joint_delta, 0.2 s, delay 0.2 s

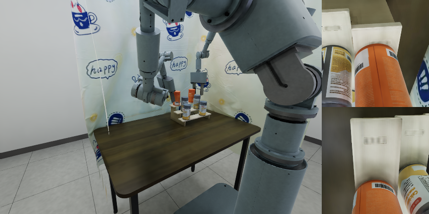R joints 51 111 -105 -77 -147 38 78, 522 -324 187, -6 -3 -100, -100 1 6, 76. L joints -153 -103 140 -89 -21 93 -147, 511 -23 181, 12 -37 -92, 99 0 13, 76. Camera -303 570 430, 81 -51 -30, -54 -84 0

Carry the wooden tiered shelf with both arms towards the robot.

done
